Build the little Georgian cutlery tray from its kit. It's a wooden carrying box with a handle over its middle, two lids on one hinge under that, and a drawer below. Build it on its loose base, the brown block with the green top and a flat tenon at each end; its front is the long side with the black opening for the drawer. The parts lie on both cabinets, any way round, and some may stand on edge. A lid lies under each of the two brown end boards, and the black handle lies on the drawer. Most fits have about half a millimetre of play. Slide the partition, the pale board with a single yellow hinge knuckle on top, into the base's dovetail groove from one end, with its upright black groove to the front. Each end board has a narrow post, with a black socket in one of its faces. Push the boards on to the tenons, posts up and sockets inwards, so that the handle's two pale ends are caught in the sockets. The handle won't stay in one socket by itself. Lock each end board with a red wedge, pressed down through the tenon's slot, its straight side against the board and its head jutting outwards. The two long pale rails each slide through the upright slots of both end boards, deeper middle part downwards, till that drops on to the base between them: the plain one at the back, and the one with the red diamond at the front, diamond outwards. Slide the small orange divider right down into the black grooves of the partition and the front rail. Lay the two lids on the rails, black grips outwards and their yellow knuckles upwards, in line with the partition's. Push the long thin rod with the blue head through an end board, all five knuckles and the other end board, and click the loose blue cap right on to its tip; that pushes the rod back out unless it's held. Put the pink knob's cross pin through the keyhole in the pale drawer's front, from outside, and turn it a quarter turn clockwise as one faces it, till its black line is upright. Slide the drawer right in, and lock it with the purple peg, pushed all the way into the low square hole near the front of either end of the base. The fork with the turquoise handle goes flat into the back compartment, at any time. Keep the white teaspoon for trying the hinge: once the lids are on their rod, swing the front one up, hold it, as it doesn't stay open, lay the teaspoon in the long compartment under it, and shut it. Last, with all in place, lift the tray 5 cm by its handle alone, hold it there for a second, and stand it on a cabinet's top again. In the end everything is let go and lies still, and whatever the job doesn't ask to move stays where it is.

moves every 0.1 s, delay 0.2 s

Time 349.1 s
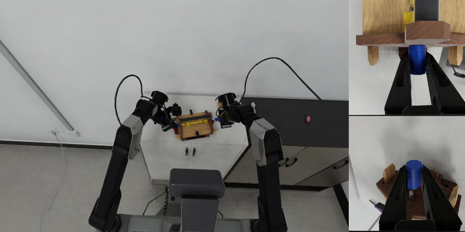C556 R561713395491588547516548414017 L504713384558581510520498402017

hold
hold
hold
hold
hold
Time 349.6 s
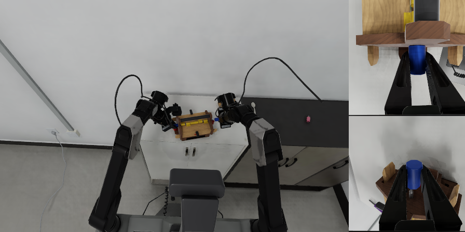C556 R560713395491588547516548414017 L504713384558581510520498402017

R496499500
R493499500
R493500499
R496501499
R498501499
R498500499
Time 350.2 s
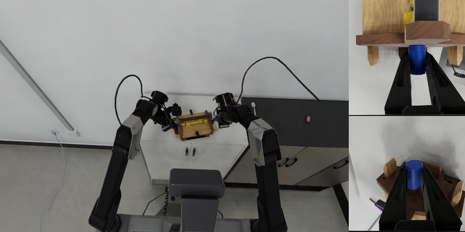C556 R558713395491588547516548414017 L504713384558581510520498402017

R497500499
R497500499
R494500498
R492500497
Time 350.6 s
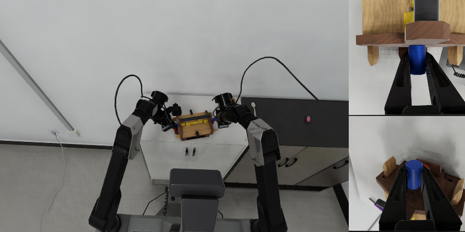C556 R557713395491588547516548414017 L504713384558581510520498402017

R490500497
R489500498
R492500498
R490500497 L503500501
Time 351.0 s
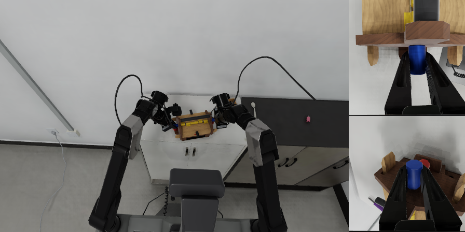C556 R555713395492588547516548414017 L504713384558581510520498402017

R488500496 L506500501
R487500496 L508500503
R488500496 L508500502
R491500497 L506500502
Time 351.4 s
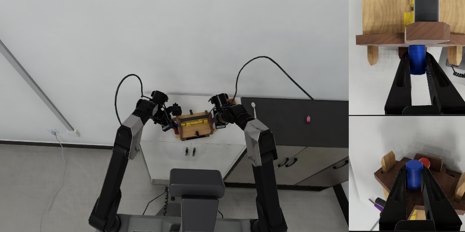C556 R554713394493588547515548414017 L505713384558581510520497402017

R491500497 L506500502
R491500497 L506500502
R491500497 L506500502
R491500496 L506500502
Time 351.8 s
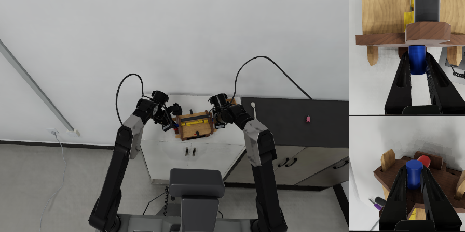C556 R554713395493588548515548414017 L505713384558581510520497402017

R491500496 L506500502
R491500496 L506500502
R497500498500500500490 L503499501501500500490
R502501500 L500499500500499500490
R501501500500500499517 L500499500500499500518
R501499501500500500517 L501500501500500500518
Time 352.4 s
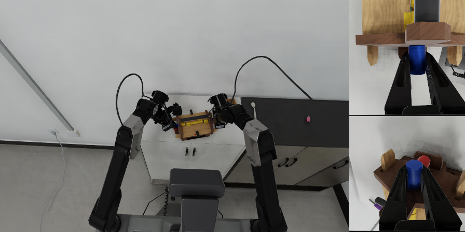C556 R554713395494588548515548414017 L505713384558581510521497402017

R501500500500500500515 L501501500500500500513
R506500502
R507500502
R507500502
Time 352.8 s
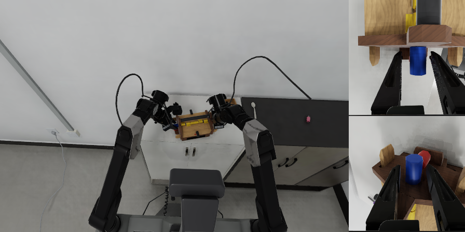C556 R552713394492588547516548414034 L505713384558581510521497402034

R506500502
R505485497501500499500 L492485499
R506471492502498498500 L483471498
R506471502505492496500 L486474501
R505477513509486495500 L492488504
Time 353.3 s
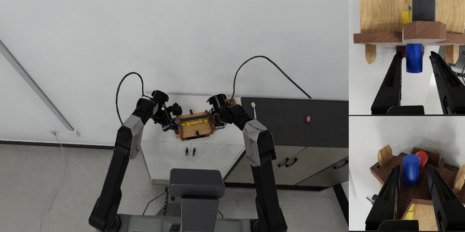C556 R553712393493588546517547413034 L504711383557582508521495402034

R505488519509484493493 L498500500
R508495519508485492493 L499502499
R507496519508485492495
R507495519508486492500
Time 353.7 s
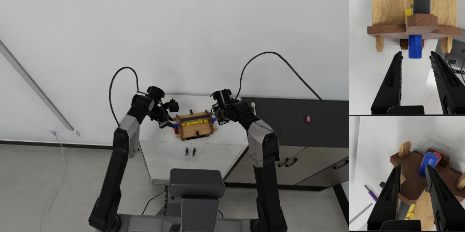C556 R555703397491584554539553425030 L501706384557581510522497402034

R508494518508486491500
R508494518509486491500
R508494518509487490500
R509494517509487489500
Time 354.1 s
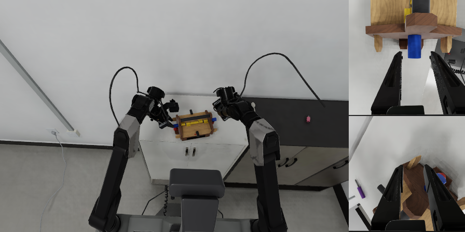C556 R557701404489578561561554442027 L501706383558581510521497402034

R510497516508487489500
R510497517509488489500
R511499517509488488500
R510500516508488488500
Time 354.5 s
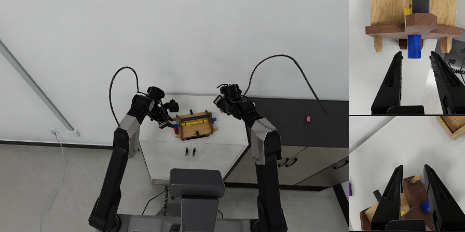C556 R558698409487572568578550461027 L501706383558581510521497402034

R510503516508489488500
R511506517509489487500
R511511516508489487500
R511515516508489487500
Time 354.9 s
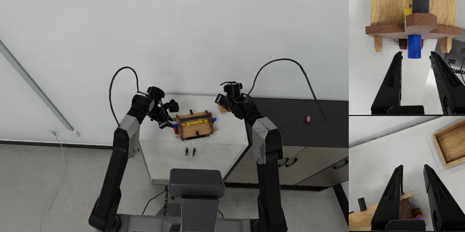C556 R562696416487564575592536486027 L501706383558581510521497402034

R511525515508490487500
R511534512507492488500
R509532506503495491500
R509528501502496494500
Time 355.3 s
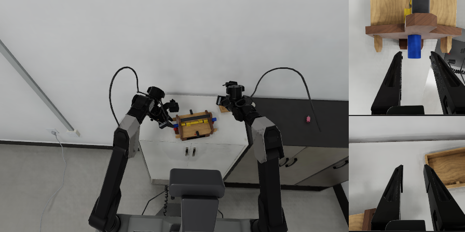C556 R565701423486556581598518505027 L501706383558581510521497402034

R508522500503497495500
R508520499502498495500
R507516499501498496500
R506513499501498497500
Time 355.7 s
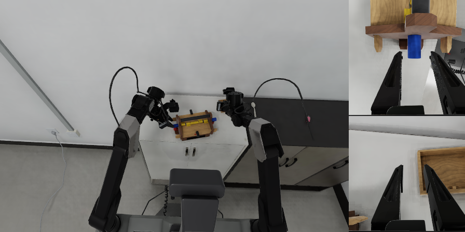C556 R567711424486554583599508511027 L501706383558581510521497402034

R506512499501499498500
R505512499501499498500
R504511499
R505510499501499498500
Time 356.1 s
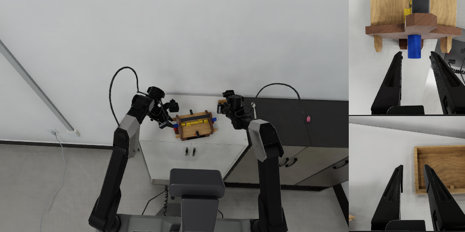C556 R568715423486553584599504514027 L501706383558581510521497402034

R505510499
R504508499
R503505500
R502502500
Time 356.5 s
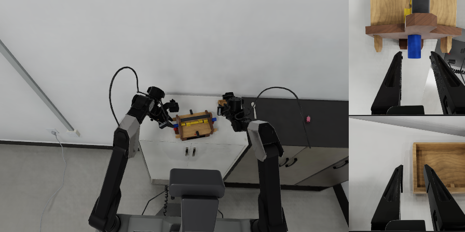C556 R569718423486552584599502516027 L501706383558581510521497402034

R502501500
R502501500
R502501500
R502501500
R502501500
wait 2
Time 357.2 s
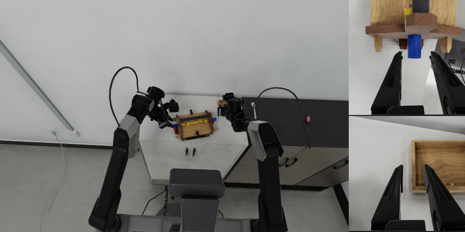C556 R569719423486552584599501515027 L501706383558581510521497402034

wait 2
R499506505501500498500
R498512509
R497517510501500498500
R497514510
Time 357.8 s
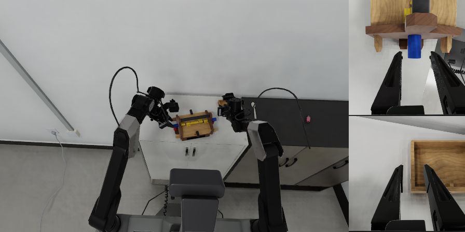C556 R569720424486552584599500516027 L501706383558581510521497402034

R498509506
R498506505
R498505505
R499505506
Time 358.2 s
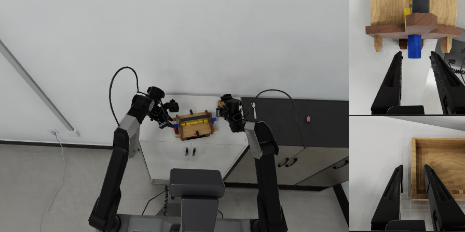C556 R569725426487552585599499516027 L501706383558581510521497402034

R499507505
R499507505
R500505504
R500502503501500500473
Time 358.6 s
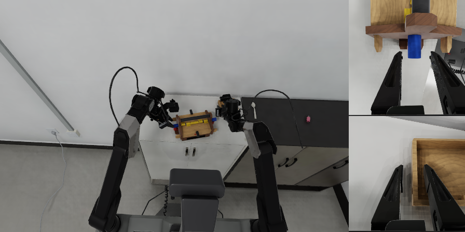C556 R568727428487551585599499516027 L501706383558581510521497402034

R500501501501500500473
R500502501500500500486
R500500501
hold
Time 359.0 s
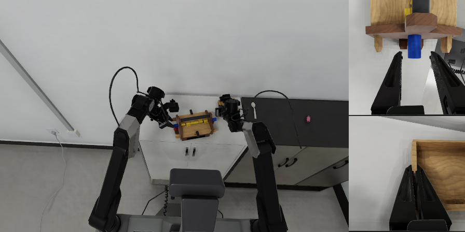C556 R568727429487550585599499516005 L501706383558581510521497402034

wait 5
R504487494
R507474488
R508467477500499500496
R506464471501497500496
R505466467501497500496
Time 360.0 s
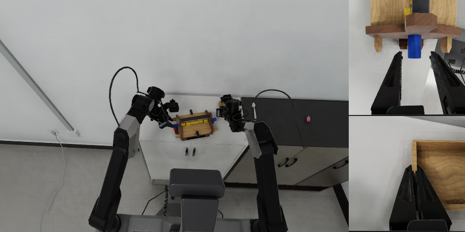C556 R570726426487553584599499516005 L501706383558581510521497402034

R504473477
R504474476502498501496
R504476470501497501496
R505476464500497500496
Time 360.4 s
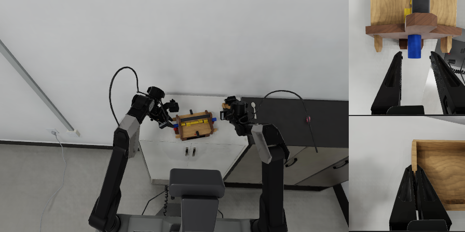C556 R571718415484554583598499520005 L501706383558581510521497402034

R504476476
R502476475502498501496
R502478469500497501496
R503478463499496500496
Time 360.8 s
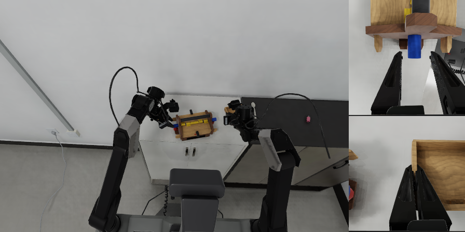C556 R572712405481555582597499523005 L501706383558581510521497402034

R502478474
R499480473
R496482467501498501496
R494483461
